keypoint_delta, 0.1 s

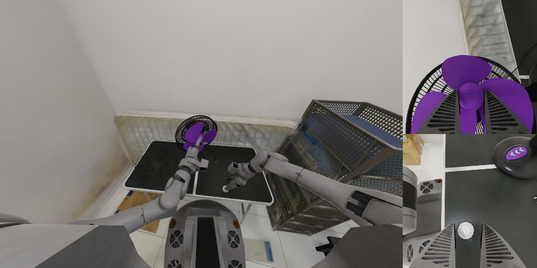R 173 748 397, -43 90 10, 21 -1 98, 56. L -8 504 556, 27 7 96, -18 98 -2, 52. Base. Camera 811, 0 62 78, 100 0 0

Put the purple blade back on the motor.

R500500500 L495500508503493499501508499 B500500500
